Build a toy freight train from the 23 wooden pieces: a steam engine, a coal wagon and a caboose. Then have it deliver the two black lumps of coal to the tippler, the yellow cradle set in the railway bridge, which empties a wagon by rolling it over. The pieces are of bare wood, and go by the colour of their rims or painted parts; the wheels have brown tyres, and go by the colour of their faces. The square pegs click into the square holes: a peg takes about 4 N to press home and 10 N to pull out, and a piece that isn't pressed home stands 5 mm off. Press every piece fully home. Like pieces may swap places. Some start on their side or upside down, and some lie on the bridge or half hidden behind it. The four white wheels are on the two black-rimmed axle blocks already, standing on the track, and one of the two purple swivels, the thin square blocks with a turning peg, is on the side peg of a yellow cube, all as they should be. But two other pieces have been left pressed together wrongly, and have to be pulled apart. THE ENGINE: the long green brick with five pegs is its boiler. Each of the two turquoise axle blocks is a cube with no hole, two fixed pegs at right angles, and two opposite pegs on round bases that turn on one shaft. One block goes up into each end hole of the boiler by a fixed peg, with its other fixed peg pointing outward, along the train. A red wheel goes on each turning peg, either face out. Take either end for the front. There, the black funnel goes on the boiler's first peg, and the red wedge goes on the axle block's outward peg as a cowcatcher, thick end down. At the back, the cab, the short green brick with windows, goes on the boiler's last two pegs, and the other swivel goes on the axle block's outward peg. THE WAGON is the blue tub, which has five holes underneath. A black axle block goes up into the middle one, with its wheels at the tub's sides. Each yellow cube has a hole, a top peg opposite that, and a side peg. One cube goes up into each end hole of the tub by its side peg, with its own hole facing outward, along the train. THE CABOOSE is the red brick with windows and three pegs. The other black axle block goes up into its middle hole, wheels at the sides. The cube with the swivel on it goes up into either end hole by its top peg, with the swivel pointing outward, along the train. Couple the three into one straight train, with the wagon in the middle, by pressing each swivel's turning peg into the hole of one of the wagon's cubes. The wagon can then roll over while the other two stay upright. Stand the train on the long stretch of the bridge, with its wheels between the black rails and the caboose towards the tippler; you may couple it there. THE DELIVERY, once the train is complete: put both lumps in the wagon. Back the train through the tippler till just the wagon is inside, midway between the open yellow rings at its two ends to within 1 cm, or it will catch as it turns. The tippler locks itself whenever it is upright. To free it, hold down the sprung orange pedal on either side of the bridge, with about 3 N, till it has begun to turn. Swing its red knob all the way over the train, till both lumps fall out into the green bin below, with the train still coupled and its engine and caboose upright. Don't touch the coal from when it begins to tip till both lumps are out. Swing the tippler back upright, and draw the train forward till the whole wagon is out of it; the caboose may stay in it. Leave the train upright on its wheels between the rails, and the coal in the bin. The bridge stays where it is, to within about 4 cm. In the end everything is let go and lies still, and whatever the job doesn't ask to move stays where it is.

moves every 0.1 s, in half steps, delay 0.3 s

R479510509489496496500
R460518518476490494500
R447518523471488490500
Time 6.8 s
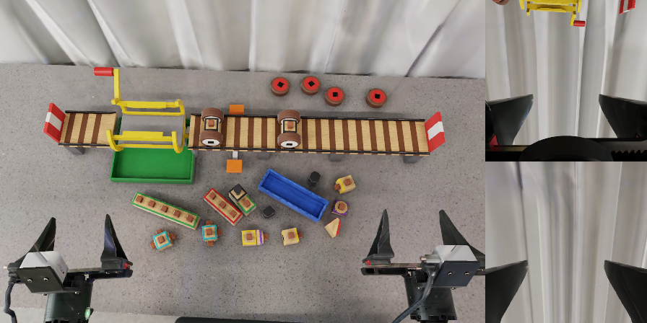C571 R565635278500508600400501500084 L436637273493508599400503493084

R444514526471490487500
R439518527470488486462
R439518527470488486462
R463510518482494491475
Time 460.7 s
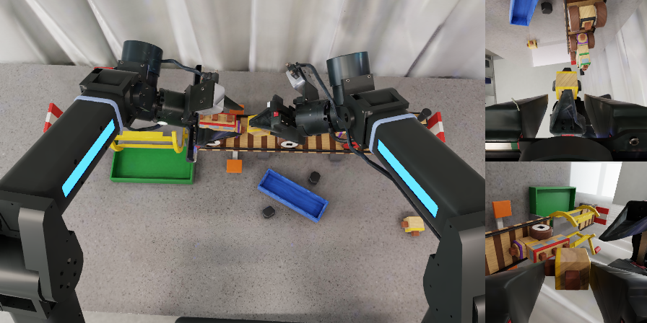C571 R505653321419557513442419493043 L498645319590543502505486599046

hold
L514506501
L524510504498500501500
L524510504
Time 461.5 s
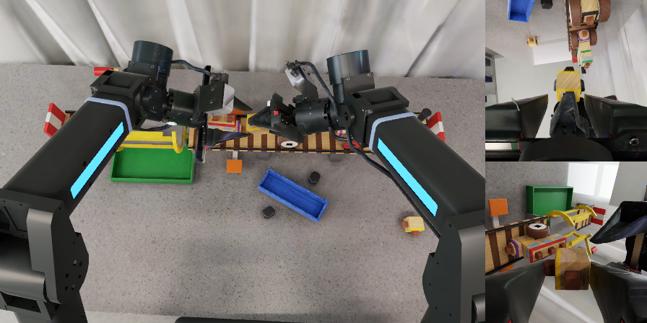C571 R504652322418556513443418491043 L502645319591542501506486599046

L507518505
L507516505
L509518505
L508518504
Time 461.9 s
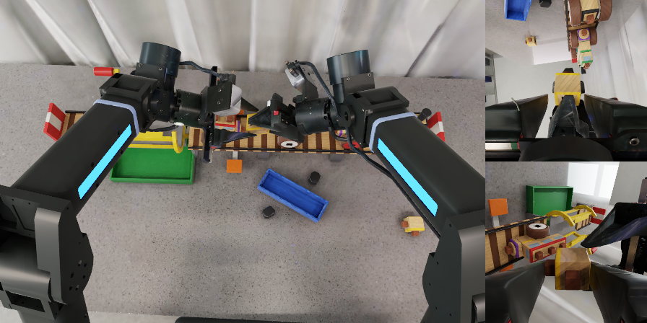C571 R504652322418556513443418491043 L504646319591542501506486599046

L504516505
L498512504
L497512505500498503460
L497510505500498503460
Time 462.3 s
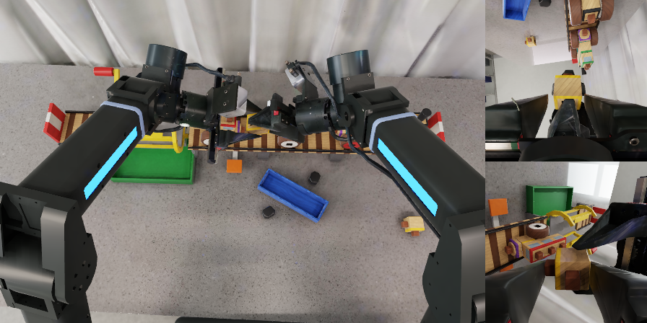C571 R504652322418556513443418491043 L507648319591542501506486599046

L497510503500498503467
L497510503498498504469
L497510503498500504469
L497508503498500504469
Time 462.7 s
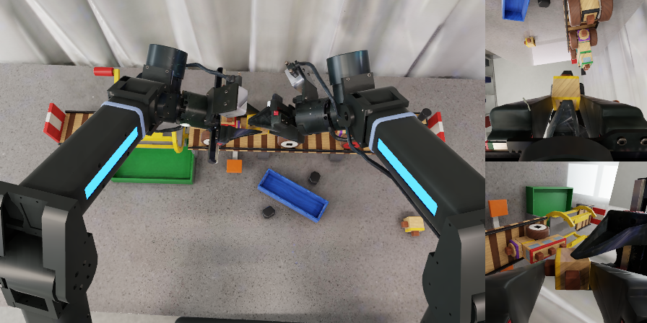C571 R504653321418556512443418491043 L507648320591542501506486599031

L496508501
L497506503
L497504503
L497504503
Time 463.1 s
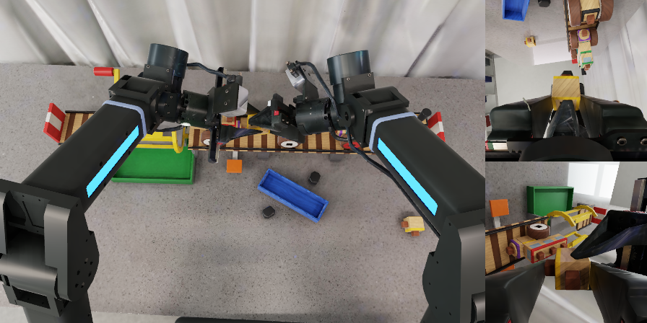C571 R505653322418556512443418492043 L507648320591542500506486599031

L497506503
L497506503
L498504501
L498504501
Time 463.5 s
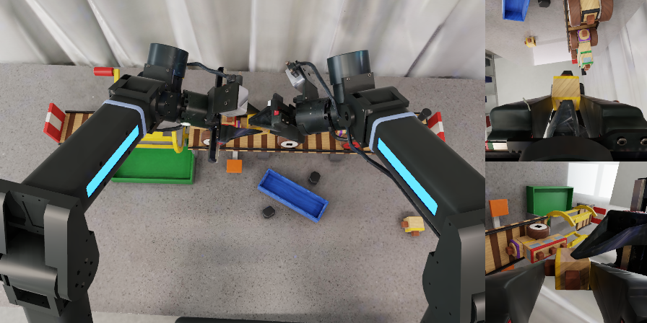C571 R505653322418556512443418492043 L507648320591542500506486599031

L498504501
L497504503
L498504501
L498504501
L498504501
L498504501
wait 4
R499498498500500500516
R497500500500500500516
R499498498500500500514
R500496500 L508484494500504490490
R519486497 L509482492501504489490
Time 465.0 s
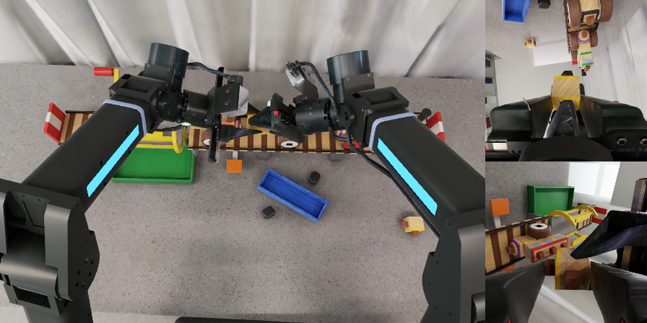C571 R505653322418556513443419491043 L507648320591543500506486599031

R537476495 L509482492501504489490
R546478490499498496500 L506484495501504492490
R547488487500494490500 L506486498
R537518479498486478510 L495476504502500496490
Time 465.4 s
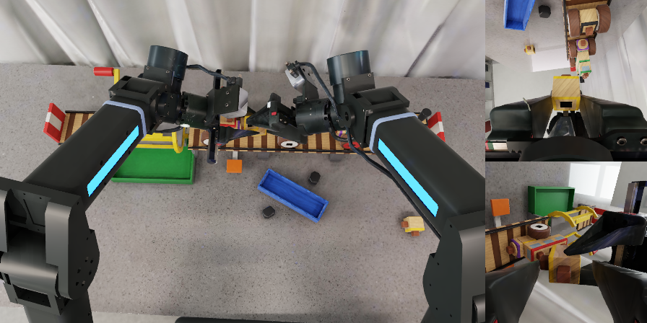C571 R505653321418557512442419490057 L506651320589546502505487599031

R532536476497480471510 L485470510502498496490
R529556473497476466506 L481472511502496496490
R530566470498474463500 L484478508
R527564470498472463500 L489484506500498497490
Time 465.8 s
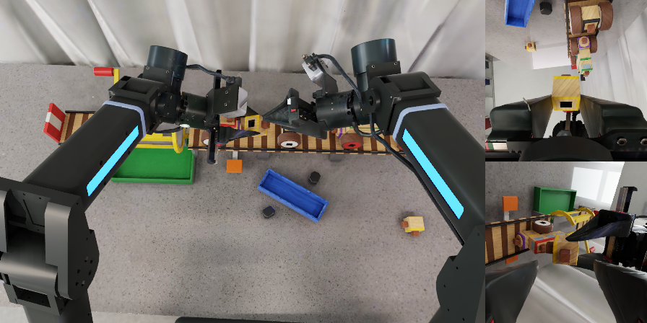C571 R513647320420560510440422483064 L505650320590545502504488599031

R527562470499470462500 L493484504
R528562469498470460500 L493484504502498499490
R530560470498470460500 L491484505
R531558469498472460500 L493486504
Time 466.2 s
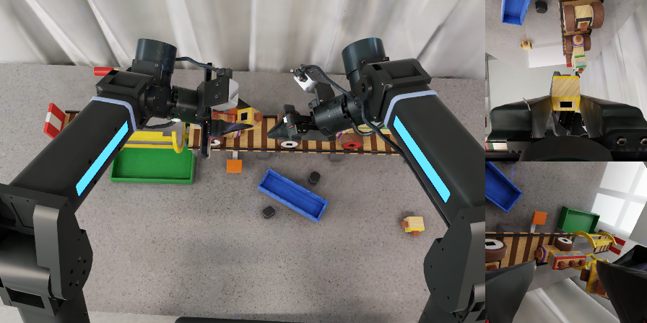C571 R516655317431572500431433472067 L502647322590544504502488599031

R531558469498472463500 L491488505502498499490
R533558470498472463500 L491486505
R533558470498472460500 L492486506
R533556470498470460500 L491486505502498499490
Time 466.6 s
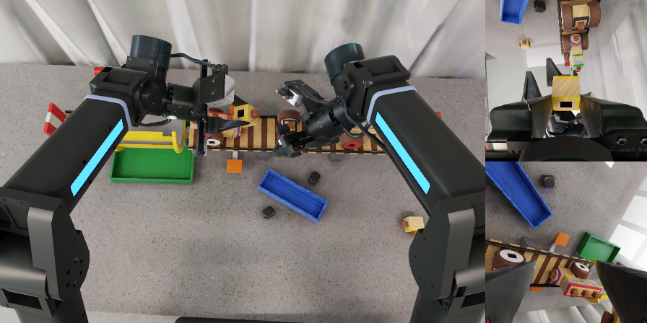C571 R520664312450586490425451455067 L501645323590544505500488599031

R531556469498470460500 L493488504
R534556469498472460500 L491488505
R535554471498472460500 L491486505500498497490
R534554472499472462500 L489486506
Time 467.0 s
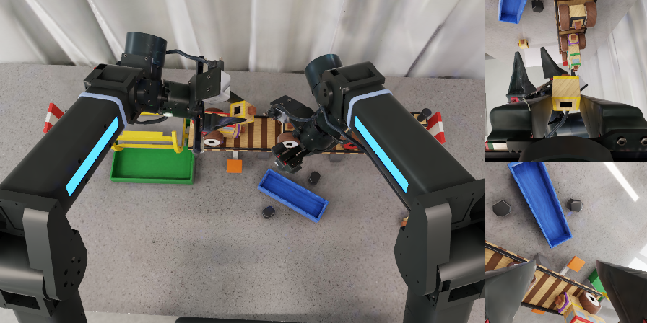C571 R523671309468594486427466441067 L499644324590544506499487599031

R535552473499472462500 L489484506502496499490
R534548475501474463500 L484478508
R533544478500476466500 L479474509502494499490
R526530484498486476500 L485482507
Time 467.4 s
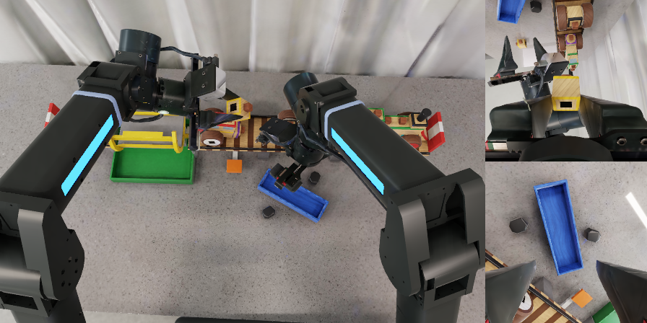C571 R527681305494598483435484426067 L497643325589544508498488599031

R524528485498490478500 L494490502
R524528485499490480500 L500496500
R522528482499490480500
R520524483497494484500
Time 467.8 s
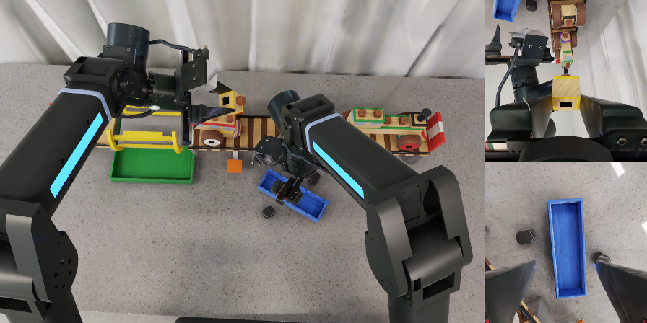C571 R530686302510598486444494417067 L494640326589544510495487599031

R521522488497496487500
R521522488495498488500
R518522487495498488500
R518522487497498490500
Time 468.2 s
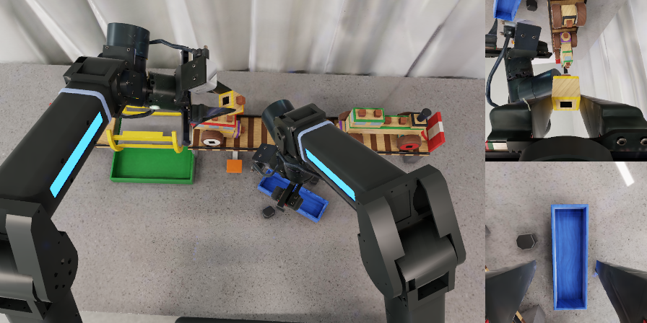C571 R531690301517598488449499414067 L494640326589544511495487599031

R517518486497498490500
R517512489497500490500
R515508490497502490500
R515508487495502491500
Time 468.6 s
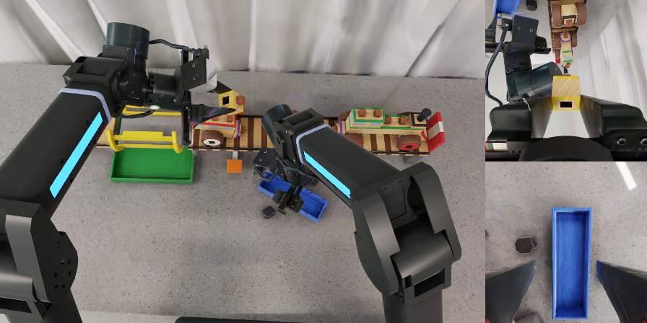C571 R532693301519598489451500413067 L494640326589544511495487599031

R514506488496502493500
R514506488496502493500
R511504491496502493500
R508502494
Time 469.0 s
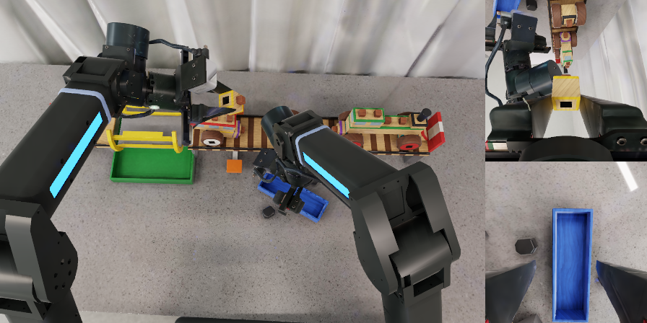C571 R533693301520597489451500413067 L494640326589544511495487599031

R505500496
hold
hold
hold
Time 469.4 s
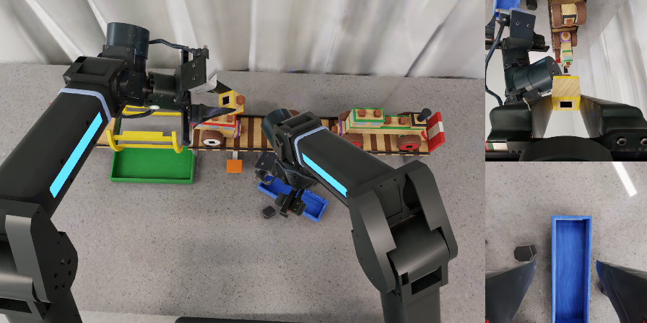C571 R534694299523596487451500413067 L494639326589544510495487599031

R513506487
R526512475
R528524477
R519528492
R512528498
R508520501
